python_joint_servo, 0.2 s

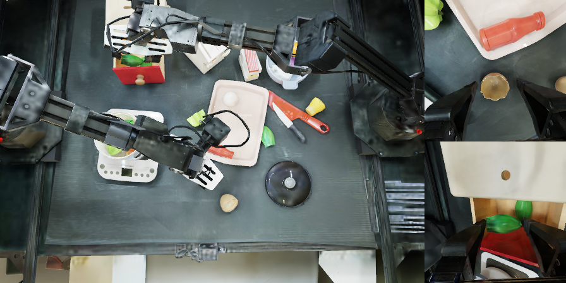R joints -14 55 -54 -5 64 79, 159 183 80, 17 39 -91, 2 -92 -39, 55. L joints -17 29 3 7 56 -71, -117 33 25, 8 -6 -99, -64 -77 0, 61. Camera -230 -19 806, 22 1 -97, -2 -100 -1
right.servo_j([-0.238, 0.955, -0.950, -0.083, 1.118, 1.383])
right.gripper.move(0.055)
left.servo_j([-0.295, 0.500, 0.057, 0.118, 0.981, -1.247])
left.gripper.move(0.061)

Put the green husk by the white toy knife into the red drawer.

right.servo_j([-0.238, 0.937, -0.949, -0.086, 1.114, 1.381])
right.gripper.move(0.050)
left.servo_j([-0.295, 0.504, 0.060, 0.118, 0.981, -1.252])
left.gripper.move(0.062)
